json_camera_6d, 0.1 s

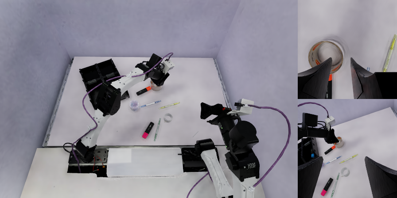R 268 29 692, -7 -81 58, 92 18 36, 82. L 78 -113 1049, 56 7 83, 54 73 -42, 36. Camera 942, 2 -51 -86
{"right": {"position": [0.268, 0.029, 0.692], "rotation": [0.390, -0.556, -0.734, 0.918, 0.175, 0.355], "gripper": 0.082}, "left": {"position": [0.078, -0.113, 1.049], "rotation": [0.631, -0.681, -0.371, 0.538, 0.729, -0.424], "gripper": 0.036}}

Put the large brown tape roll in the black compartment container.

{"right": {"position": [0.268, 0.029, 0.691], "rotation": [0.390, -0.556, -0.734, 0.918, 0.175, 0.355], "gripper": 0.082}, "left": {"position": [0.077, -0.104, 1.065], "rotation": [0.628, -0.683, -0.374, 0.542, 0.728, -0.420], "gripper": 0.035}}
